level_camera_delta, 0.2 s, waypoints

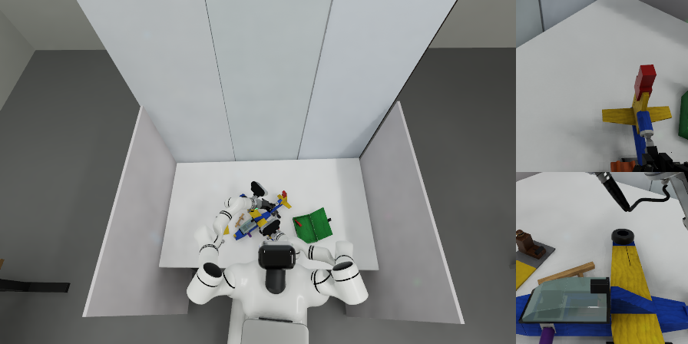R 11 1459 416, -37 77 52, 81 -1 59, 50. L 49 1421 522, 57 79 23, 57 -18 -80, 12. Camera 1522, -2 89 46, 100 2 0

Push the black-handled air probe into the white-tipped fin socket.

R500500500500500500458 L502499502500500500494
